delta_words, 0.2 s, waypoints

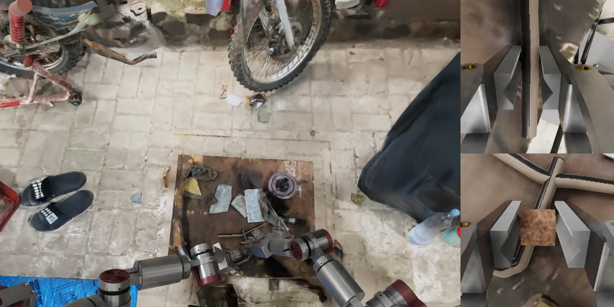R 59 1423 329, -38 89 26, 79 17 59, 27. L 13 1432 254, 27 96 6, 37 -5 -93, 15. Camera 1450, 0 90 44, 100 0 0

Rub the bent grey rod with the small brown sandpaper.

R left 1 away 2 tipaway 0 close 5 L right 0 close 15
